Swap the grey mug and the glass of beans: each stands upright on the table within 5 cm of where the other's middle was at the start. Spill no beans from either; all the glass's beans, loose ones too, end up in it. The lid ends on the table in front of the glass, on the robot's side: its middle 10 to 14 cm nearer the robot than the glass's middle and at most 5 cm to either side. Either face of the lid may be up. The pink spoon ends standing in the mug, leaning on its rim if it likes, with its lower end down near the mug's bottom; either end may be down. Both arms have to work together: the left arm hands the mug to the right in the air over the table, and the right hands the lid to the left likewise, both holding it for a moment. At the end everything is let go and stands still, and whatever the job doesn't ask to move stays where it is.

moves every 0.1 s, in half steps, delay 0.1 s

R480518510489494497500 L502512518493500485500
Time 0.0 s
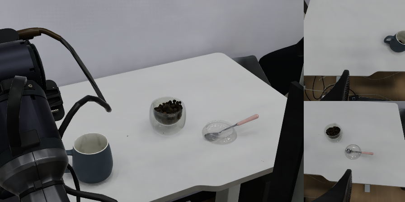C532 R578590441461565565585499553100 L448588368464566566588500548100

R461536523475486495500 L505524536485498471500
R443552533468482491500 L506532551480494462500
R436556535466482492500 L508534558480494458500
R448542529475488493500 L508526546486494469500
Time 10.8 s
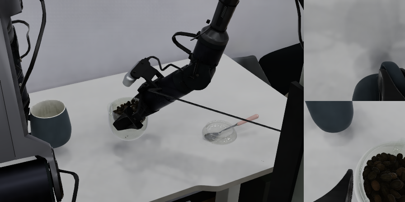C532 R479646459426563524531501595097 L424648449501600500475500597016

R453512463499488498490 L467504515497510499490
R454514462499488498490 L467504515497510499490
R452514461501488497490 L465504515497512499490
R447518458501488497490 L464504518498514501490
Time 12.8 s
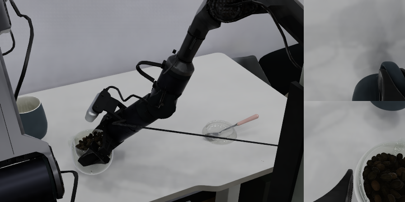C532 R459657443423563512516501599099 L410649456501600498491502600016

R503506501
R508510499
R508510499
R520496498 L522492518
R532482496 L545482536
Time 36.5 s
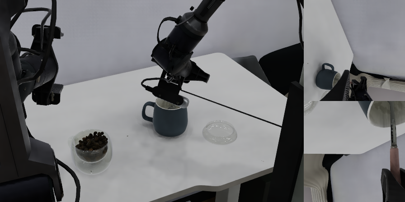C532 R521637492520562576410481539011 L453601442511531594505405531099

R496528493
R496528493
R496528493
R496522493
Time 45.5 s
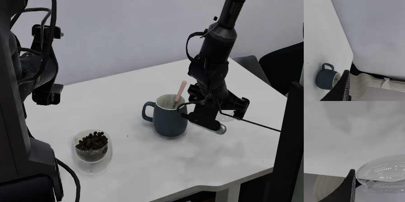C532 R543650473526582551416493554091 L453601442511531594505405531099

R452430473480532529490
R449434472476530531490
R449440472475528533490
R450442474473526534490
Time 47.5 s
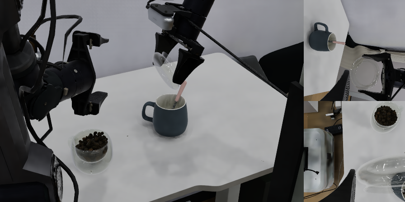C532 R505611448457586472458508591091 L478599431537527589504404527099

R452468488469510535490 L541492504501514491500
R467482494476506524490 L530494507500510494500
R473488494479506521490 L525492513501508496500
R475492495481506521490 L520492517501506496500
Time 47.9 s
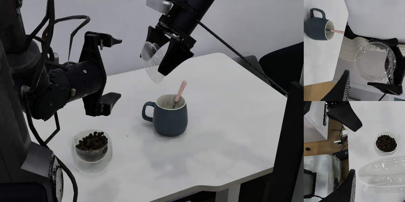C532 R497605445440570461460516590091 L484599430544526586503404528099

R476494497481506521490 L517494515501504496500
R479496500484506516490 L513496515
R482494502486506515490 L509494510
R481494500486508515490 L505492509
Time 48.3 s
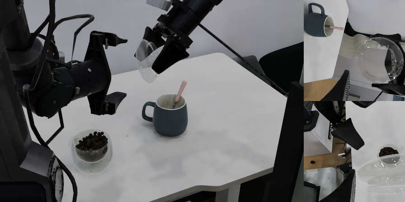C532 R494603443433560457461520590091 L486600431546527585502404529099

R481494500485508517490 L503490510
R484496501486508515490 L502490508
R489500504490504509490 L502490508
R494502506495502506490 L502490506
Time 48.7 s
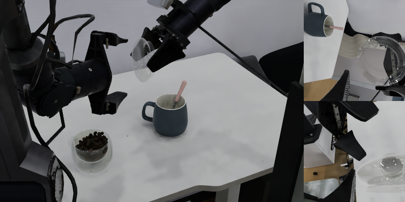C532 R492602442427552456462523590091 L486599432546526585502404528099

R496504508 L501494504
R496504508 L501496502
R498504507
R497502505
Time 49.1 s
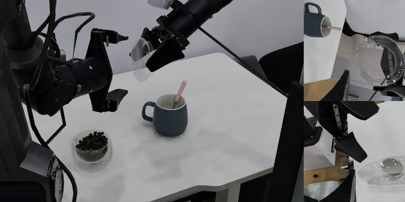C532 R492602442426551455462524589091 L486599432546525585502404528099

R497500503
hold
hold
hold
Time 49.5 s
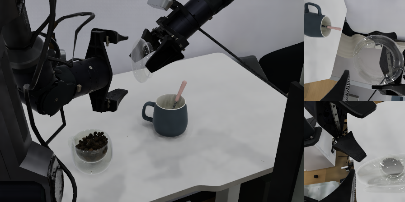C532 R492603443426551455462524589091 L486599432546525585502404528099

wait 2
L509506516
L520510531
L523512541
L522512543
L513508527
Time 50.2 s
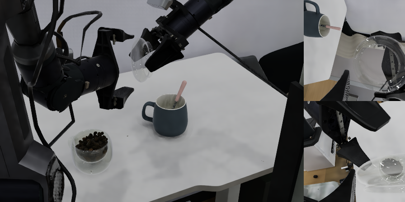C532 R492602443426550455462524589091 L490600438546525585501404528099

L512508524
L513508521
L511508522
L510508518
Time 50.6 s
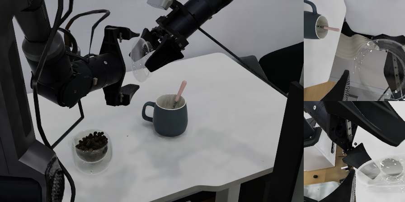C532 R492602443426550455462524589091 L492601441546525585501404528099

L507508517
L507508517
L506508513
L506508511
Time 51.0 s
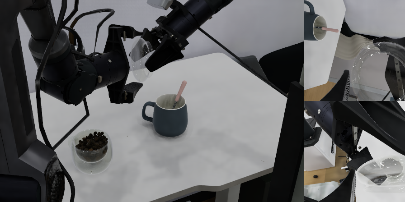C532 R492602443426550455462524589091 L493601444546525585500404528099

L505508509
L502508506
L501508504
L498506501
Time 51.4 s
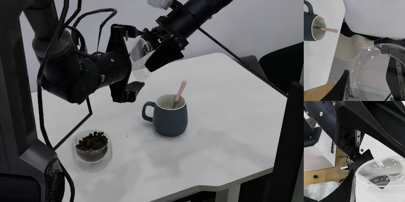C532 R492602443426550455462524589091 L494602445546525585500404528099

L500506500
L497506497501500502460
L496504495501500502460
L496500495501500502460
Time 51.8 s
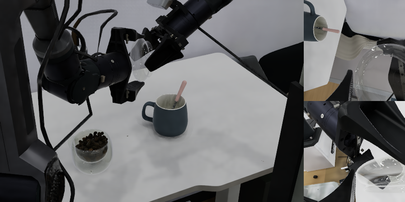C532 R491602443426550455462524589091 L494602445546525585501404528092

L496500495501500502460
L496500495501500502460
L496500495
L496500495
L497500497
L499500496
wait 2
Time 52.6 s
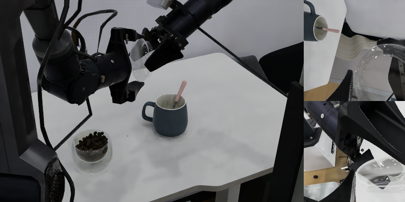C532 R491602443426550455462524589091 L494602445546526585501404528092

hold
hold
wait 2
R501502504499502498514
R501502504499502498510
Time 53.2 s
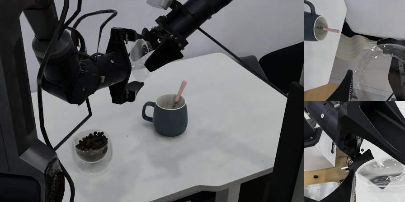C532 R491602443426550455462524589091 L494602445546526585501404528092

R501502504499502498509
R501502502
R500500500
hold
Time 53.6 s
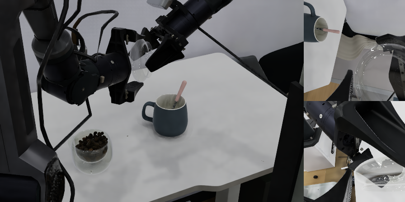C532 R491602443426550455462524589099 L494602445546526585503404527092

R513494507
R523484512
R541472523 L495506491
R554460531501502502500 L490512480496496501490
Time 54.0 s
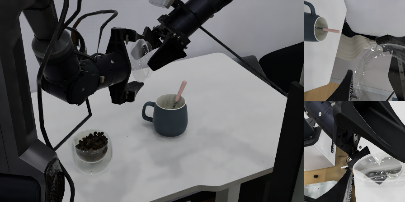C532 R493602445426551456463524590100 L494602445546526585502404528092

R554464538499508503500 L483528466494494508490
R547472537498510501500 L478538457495492516490
R537484537496512501500 L473550456496490528490
R530490537496512499500 L476554457496490535490
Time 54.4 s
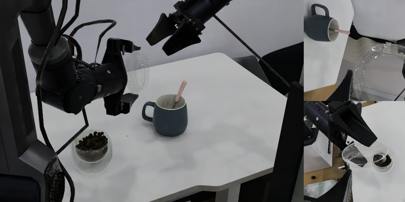C532 R502597453423551461469524592100 L490609438540534585508406533092

R525494534496512499500 L477558461498492539490
R520494531496512499500 L476562464494494542490
R517496526498512501500 L478568463492498547490
R514496525498510501500 L478572463490500549490
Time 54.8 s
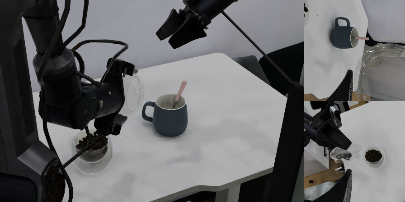C532 R505597460421551467477526594100 L487618432530543585527411536092

R512498524498510501500 L478576465488502550490
R510498524496510499500 L476576465487504550490
R507498523496510499500 L478572469487506550490
R505498522496510499500 L480570471487508550490
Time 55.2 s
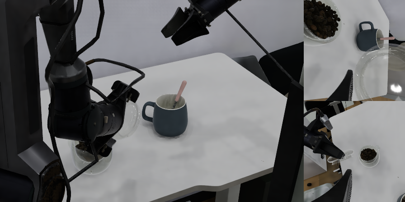C532 R507597463420551470481527595100 L484628427520554582547422541092

R502500520498508501500 L480572471485510551490
R502500520498508501500 L478572471483510552490
R502502520498508501500 L480570475483510552490
R500500521496508499500 L483570478483512552490
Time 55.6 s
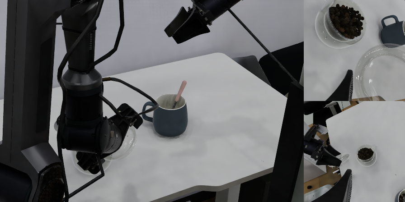C532 R508597466419551472486528595100 L481640421507566575570443543092

R500500519496508501500 L484570482482512550490
R499498517496508501500 L484570482482512550490
R499498515498508501500 L483570485482512550490
R497498516496508501500 L483570486482514550490
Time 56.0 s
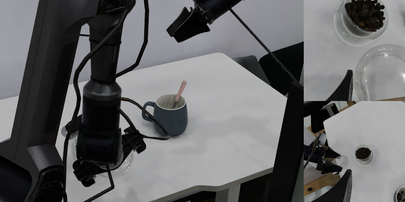C532 R509598468418552474489530595100 L479650419494572569585468541092

R495498512496506501500 L484566490483514547490
R497498509 L485564492485512545490
R496496508 L486558496486508534490
R496496508 L487554498489504524490
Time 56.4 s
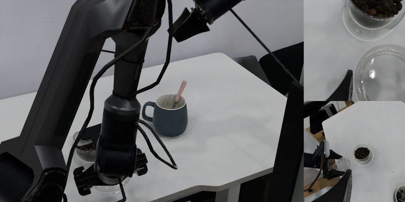C532 R509598469418552475491531594100 L477659418483574565592489537092

R495496506 L489548497492500515490
R495496506 L491546499495498510490
R495496506 L493538498498498507490
R497496503 L496532499
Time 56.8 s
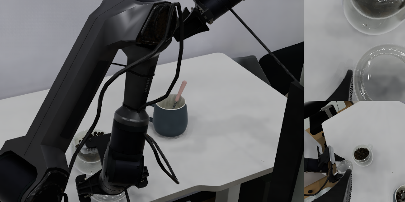C532 R508598469418551475491532594100 L476667418477576561593499536092

L496520501
L499512503
L499510498
L499510496
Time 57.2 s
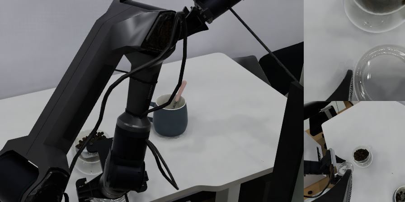C532 R508598470417551475491532594100 L475668419477574563593499536092

L498510494
L498510494
L496508495498498501514
L496506493496498499510
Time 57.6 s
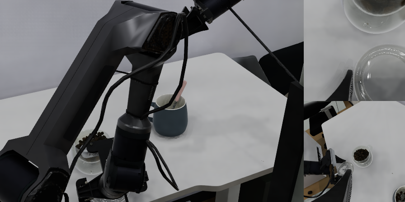C532 R508598470417551475491532594100 L476668419477574563593499536092

L496502493496498499508
L499492496
L499466496498500501500
L497442499499500503500
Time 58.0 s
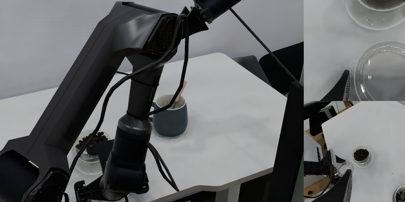C532 R508598470417551475491532594100 L476669419477575562593498537099

L497420490
L495416483499502509500
L495422478499502509500
L496436480498502507500
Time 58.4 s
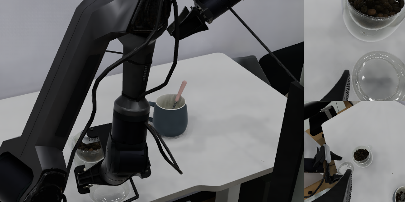C532 R508598470417551475491532594100 L477656418475574563593500537099

L495448478
L497458478
L498464480496502501500
L496470482
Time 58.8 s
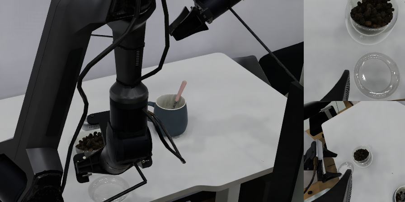C532 R508598470417551475491532594100 L477649416475574562593500537099

L495474485497502499500
L495478485
L497478484
L498478486
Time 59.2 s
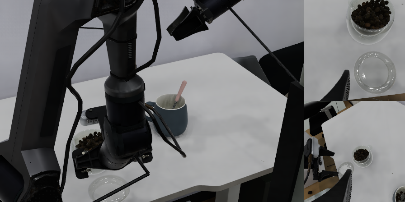C532 R508598470417551475491532594100 L477645415476574562593499537099

L498480486
L496486489
L495492491
L493496492
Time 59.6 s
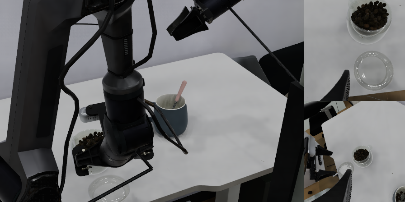C532 R508598470417551475491532594100 L478643414475574562593499537099

L494496494
L496496493
L496496495
L496496495
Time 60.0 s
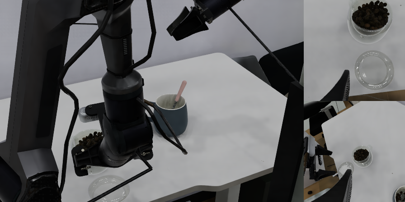C532 R508598470417551475491532594100 L477643414475575562593500537099

L497498497
hold
hold
hold
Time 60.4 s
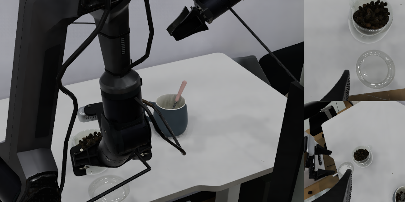C532 R508598470417551475491532594100 L477643413476575562593500537099

hold
hold
hold
hold
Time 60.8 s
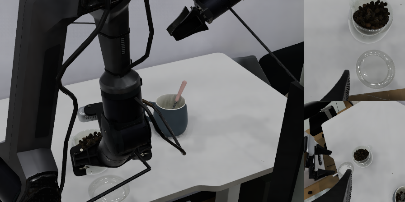C532 R508598470417551475491532594100 L477643413476575562593500537099

hold
hold
hold
hold
